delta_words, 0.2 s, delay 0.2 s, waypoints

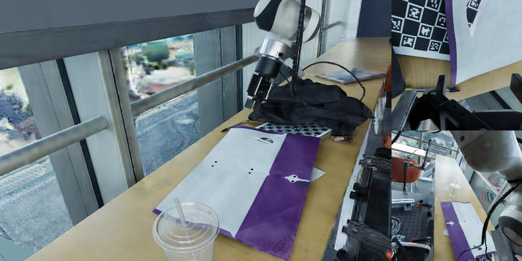R 160 310 839, -41 88 -22, -45 -41 -79, 81. Camera 405, -3 41 91, 100 8 0

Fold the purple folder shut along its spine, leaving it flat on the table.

R left 40 down 41 away 16 tipnear 6 cw 2 tipleft 4 close 4
